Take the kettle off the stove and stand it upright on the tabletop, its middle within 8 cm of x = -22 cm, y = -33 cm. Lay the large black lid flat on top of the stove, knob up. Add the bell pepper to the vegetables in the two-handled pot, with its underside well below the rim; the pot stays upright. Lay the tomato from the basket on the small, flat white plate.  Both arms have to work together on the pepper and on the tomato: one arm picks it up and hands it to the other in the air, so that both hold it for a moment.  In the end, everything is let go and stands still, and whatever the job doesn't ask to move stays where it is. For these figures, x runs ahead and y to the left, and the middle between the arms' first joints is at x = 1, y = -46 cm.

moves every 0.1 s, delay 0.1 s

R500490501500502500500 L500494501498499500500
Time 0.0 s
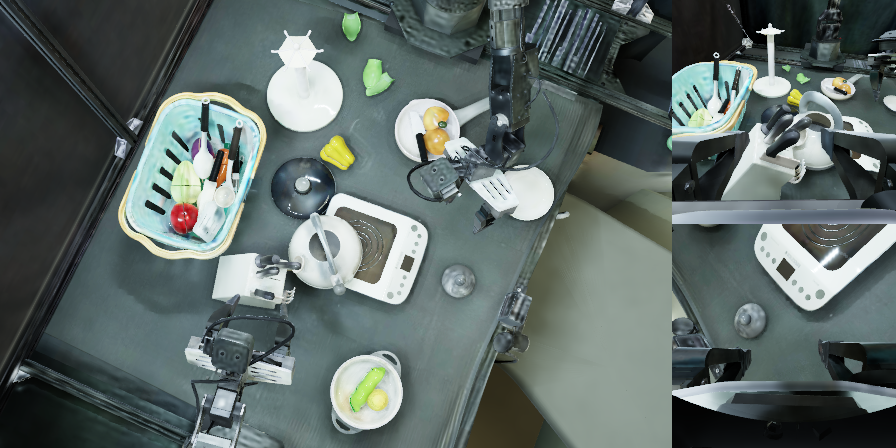C578 R546801316478585453548467419063 L467771280522538590402505521064

R499480501500504501500 L501487501495498500500
R496474505499509502500 L502483504494497499500
R496472507497512502500 L503481506495497500500
R495476512497515502500 L505481509490496500478
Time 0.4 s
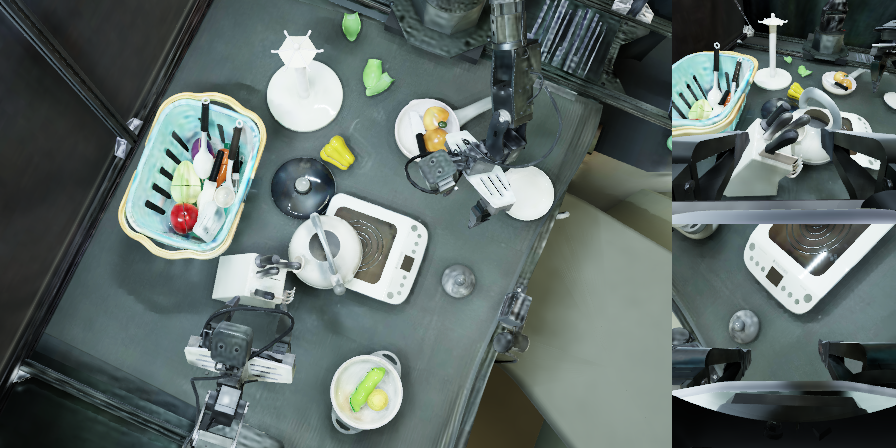C578 R544797320472586457539469413063 L467769279520545587402509518064

R492479514498515502500 L507478512485495500478
R488483518499515503500 L509478514481493499488
R486486520499515503500 L511477515480492498500
R483490522499516503500 L513478517480492497500
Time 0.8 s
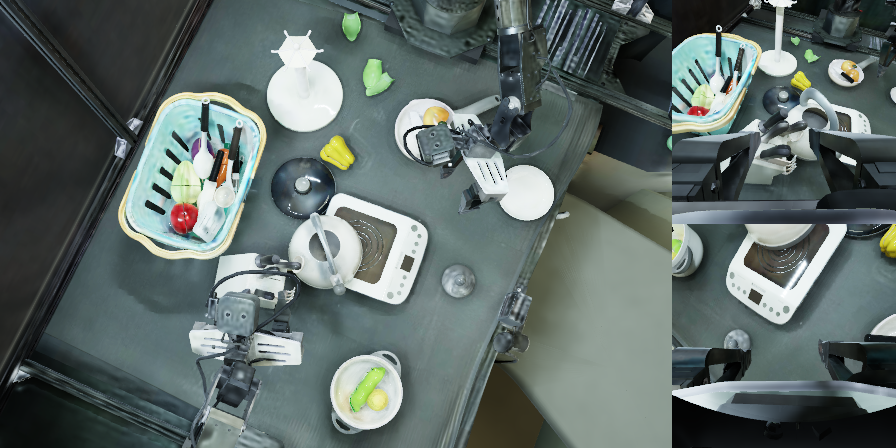C578 R539792326462585463520469407063 L470764283514564576401512508042

R482493523500516503500 L515479518480492497500
R479496523500516502500 L516481520480492497500
R476497523501516502500 L517483520480493497500
R472500523501517502500 L518485521480493498500
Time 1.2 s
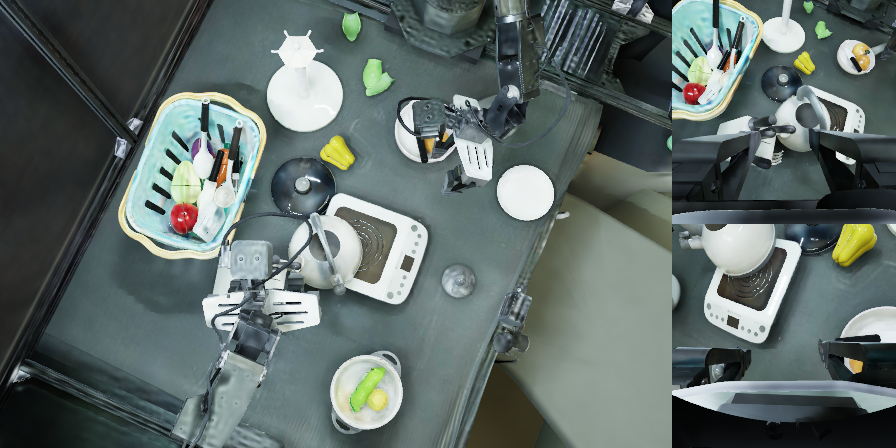C578 R533791334455585472501469405063 L475760289509582557401514496042

R470502523501517502500 L518487522480492498500
R469504522501517502500 L518492523480492498500
R468505520502517502500 L519495523481492498500
R465508519503517502500 L518501522481491498500
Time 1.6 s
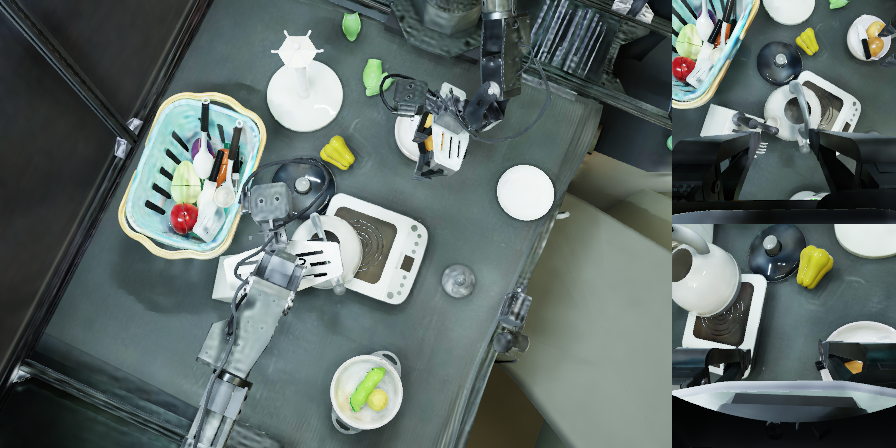C578 R523793341449584483481470407063 L482760296506594534402512483042

R464511518503517501500 L516505521481491499500
R464514515504516501500 L513509518482492499500
R468514511504514500500 L508509514485492499500
R473512507503511500500 L505506511488493499500
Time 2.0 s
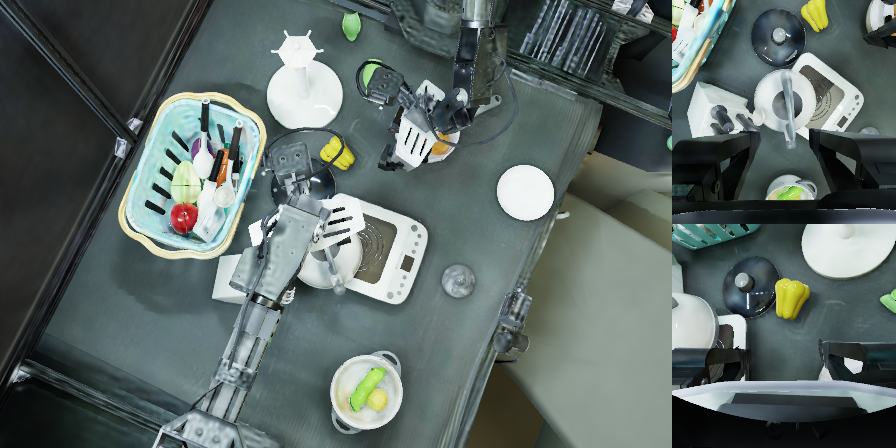C578 R511798347447585498462474411063 L487767301504599510404506473042

R483505502501506501500 L502499507494495499500
R487504499501505501500 L500499505496496499500
R488504497501504501500 L499498504497496499500
R487503497501505500500 L499499504497495499500
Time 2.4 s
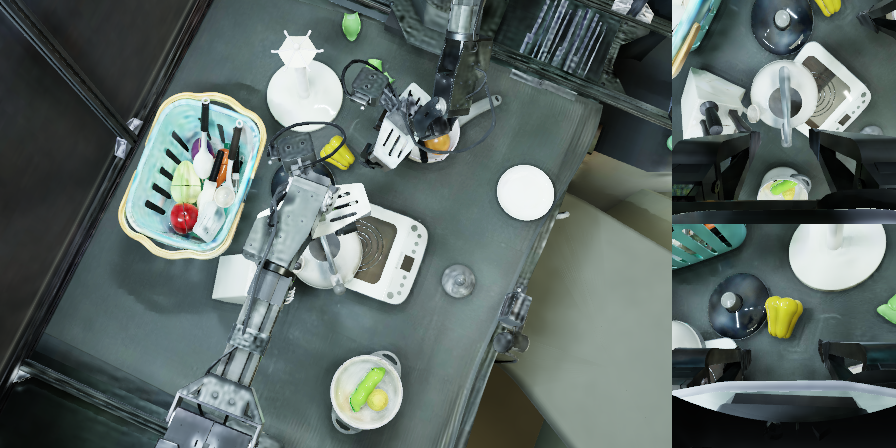C578 R506801348447585504456476414063 L489771302503600499405503468042

R487503498501505500500 L499497504497496499500
R489502497500504501500 L499496504498496499500
R491501498500503501500 L499495504499496499500
R491501497501503501500 L499494503499497499500
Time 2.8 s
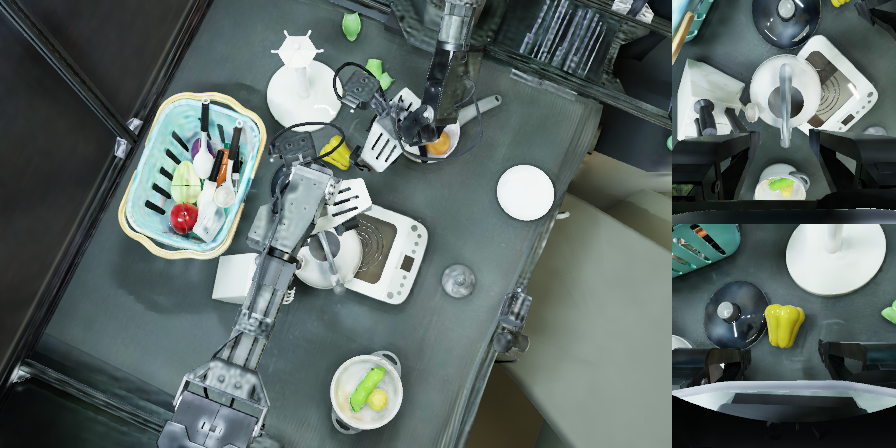C578 R502803348448585507451477416063 L489774303503600493406500465042

R490501497501503501500 L499494503499497499500
R492500497 L498493503500497499500
R495499498 L498490503501497499500
R497497497 L497488503502498499500
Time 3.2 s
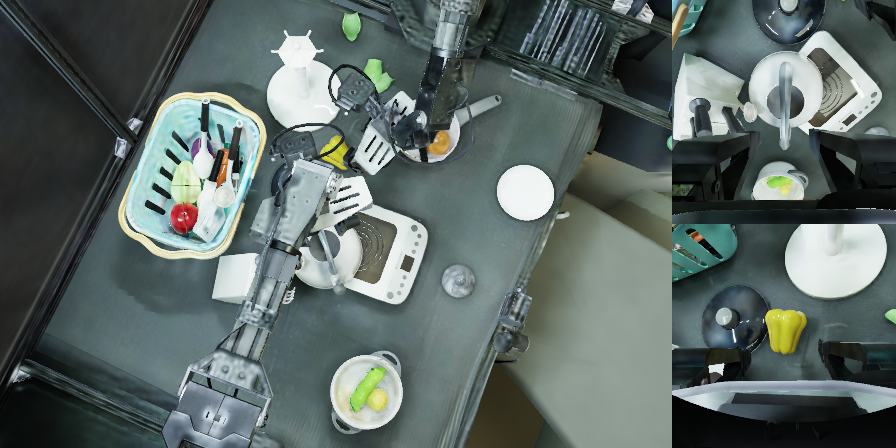C578 R500804348448585510449478417063 L490775303503599490407499464042

R497497497 L497488503502498499500
R497497497 L498489503503498499500
R497497497 L498488503503498499500
R498498498 L498490502503499499500
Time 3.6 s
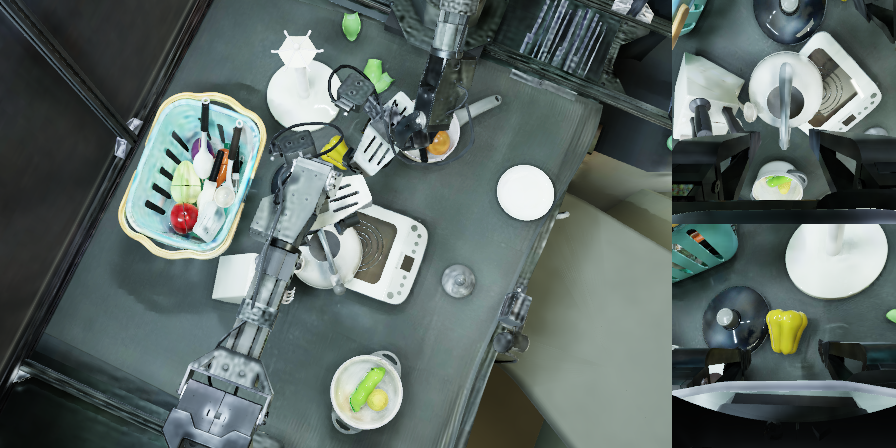C578 R500803348448585510449478417063 L489775303503599489407499463042

R499498499 L498490501
L499492501
L500494500
L500497500
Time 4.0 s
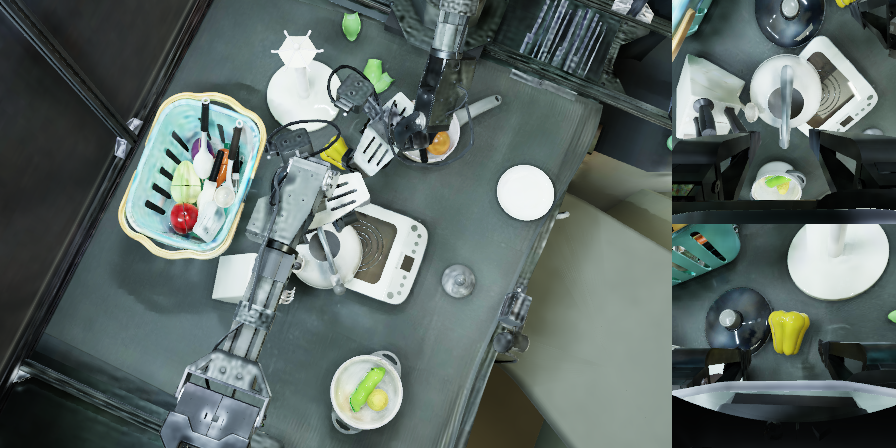C578 R500803347447584510449477417063 L489773304503600491407500463042

hold
hold
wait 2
R496509502 L500508499
R492519505500501499500 L500515499
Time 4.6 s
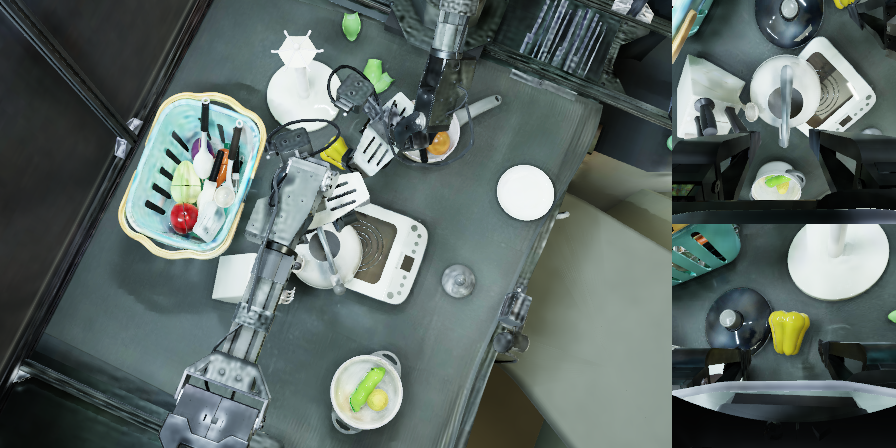C578 R499803347447584509449477417063 L489772304504600492407501463042

R493517506 L500514498
R492517508 L500516497
R493517506 L500518495
R493519507 L500519495
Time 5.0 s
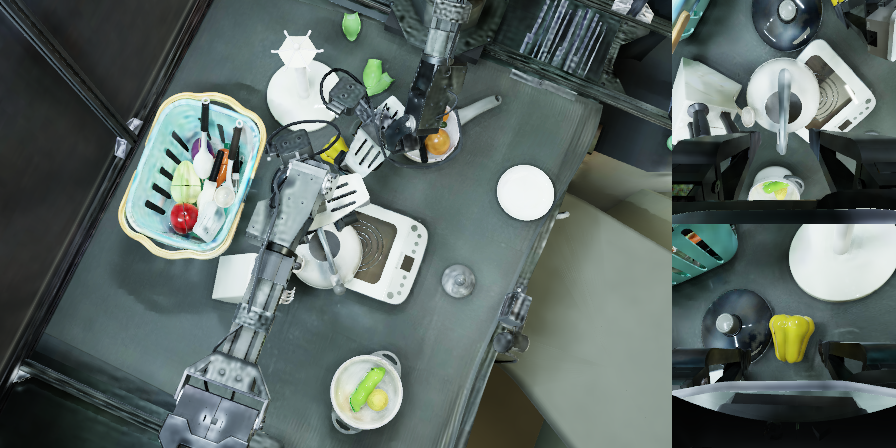C578 R496808348448585509448476418063 L489776304504600493407501462042

R496514506 L500514496
R497512506 L500512496
R497511506 L500513496
R497511506 L500514495
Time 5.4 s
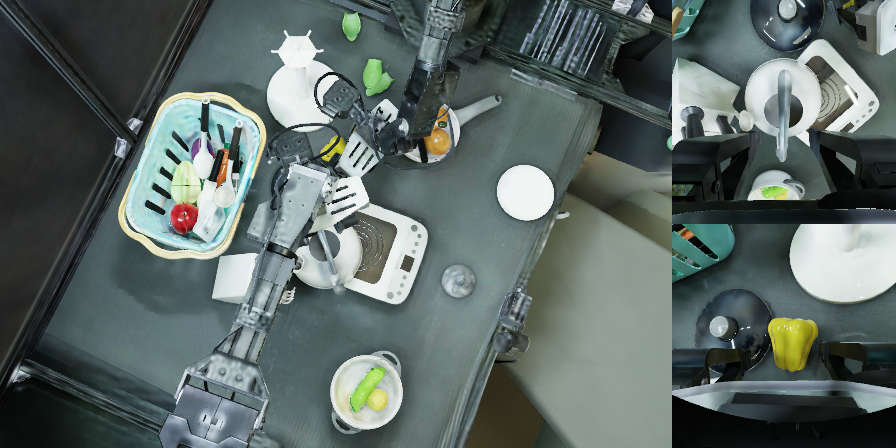C578 R494812348447585509448476418063 L489779304504600494407502462042

R497511506 L500514495
R497511506 L500514495
R497511506 L500513495
R499509506 L501512496
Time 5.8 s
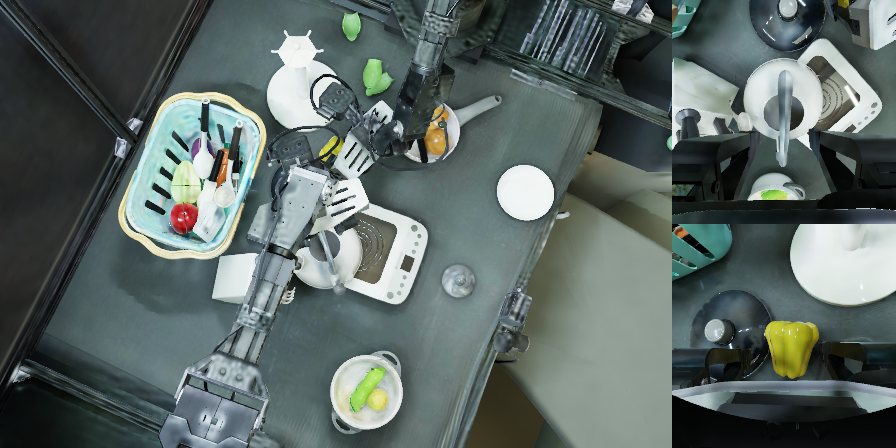C578 R492814348447585509448476418063 L489781304504600494408502462042

R500507506 L500511495
R501505505 L500510495
R502504505 L500509495
R502504506 L501508495
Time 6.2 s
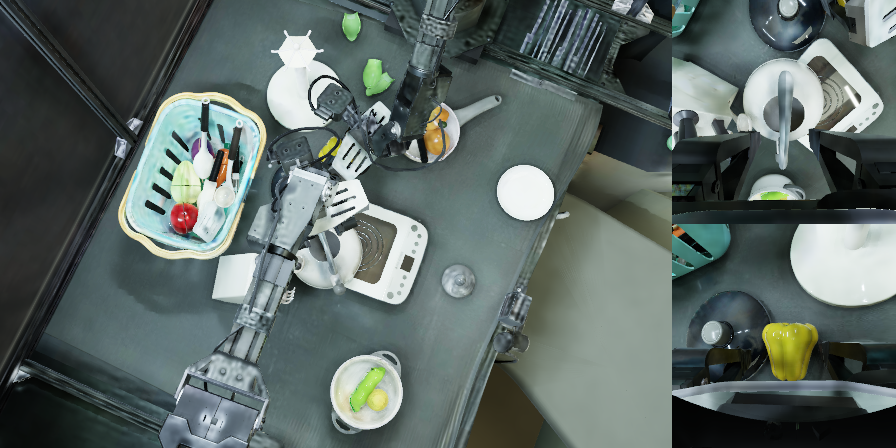C578 R491815348447585509448476418063 L489781304504600494408502462042

R502503505502500500460 L501508496497501501460
R502502503501500500460 L501507497498501501460
R501501502501500500460 L500506497498500501472
R501501502501500500460 L501505498498500501491
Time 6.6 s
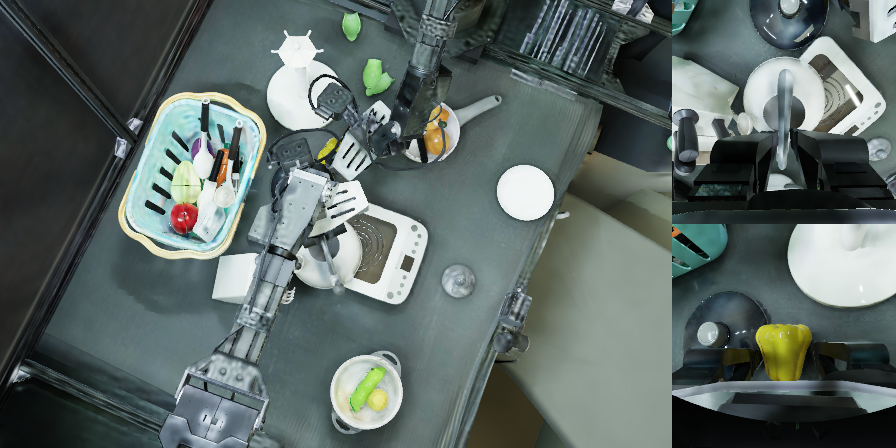C578 R492816349447584510448477418047 L489782303504600493408501462009

R501501502500500500460 L501505498498500501491
R501501502500500500460 L500505498499500500491
L501505499
L500504499
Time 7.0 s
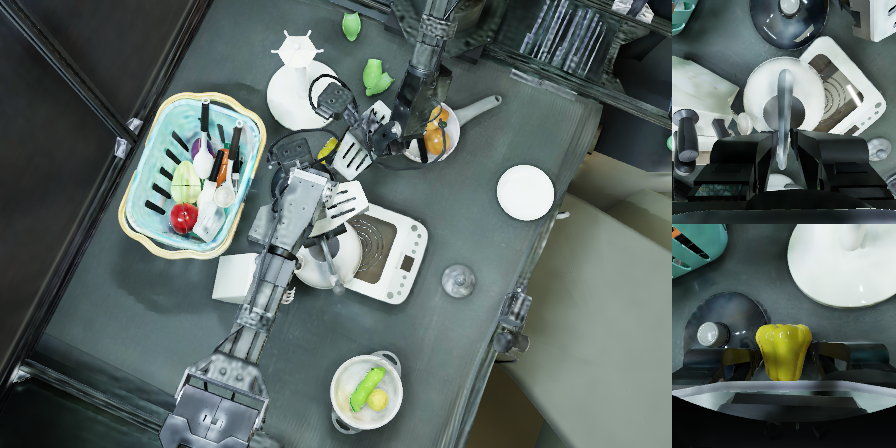C578 R492816349447584510448477418047 L489782303504600493407501462009

L500504499
L500504499
L500504499
L500504499
L500504499
L500504499
R501489501 L505494502
R501478500 L509485505
R503468496499493504490 L523477499
R504462489498486508490 L537469493
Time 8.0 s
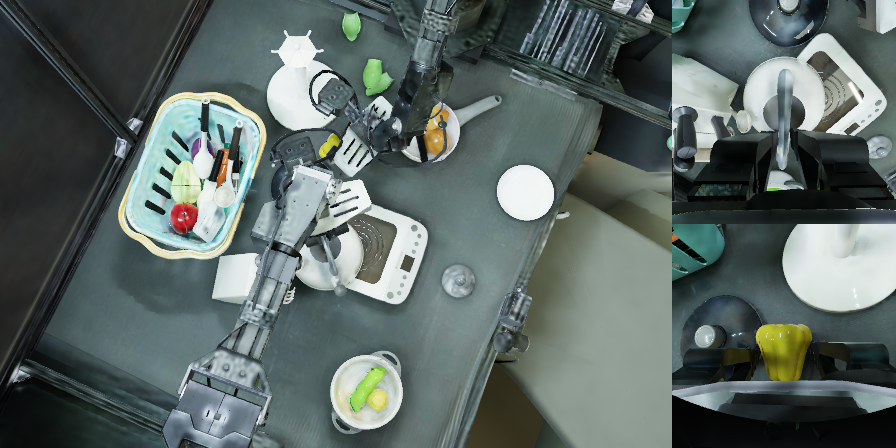C578 R492812351447584511449478417047 L491780303503600491407499462009

R508466484497483509490 L542472486
R511471483498484509490 L541476484
R511474483498486508490 L537478483
R508482488499490506490 L523482491
